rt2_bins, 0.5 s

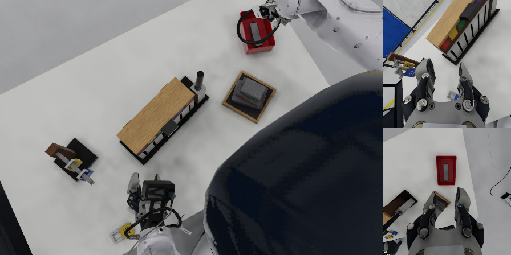R 529 -348 207, 32 -13 -94, -40 -92 -1, 42. L 362 146 129, 86 -30 -41, -48 -75 -45, 54. Camera 260 71 1023, 16 -10 -98, -54 -84 0

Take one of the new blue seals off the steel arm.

0 128 128 128 128 128 128 155 133 160 122 90 128 185 125
